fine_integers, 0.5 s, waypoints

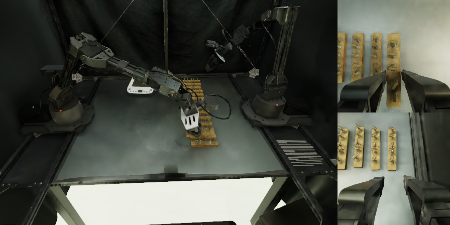R 363 -251 89, 2 64 -77, 100 -3 0, 27. L -170 -106 69, -1 -45 -89, -100 2 0, 22. Camera -696 24 588, 79 -3 -62, -4 -100 -1
36320,-25093,8897,-18540,-17921,-6668,2743,-16984,-10638,6930,19437,-19744,4629,2211

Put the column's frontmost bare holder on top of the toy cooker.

36311,-25090,8894,-18539,-17919,-6663,2684,1629,-1069,7215,19494,-19852,4500,0
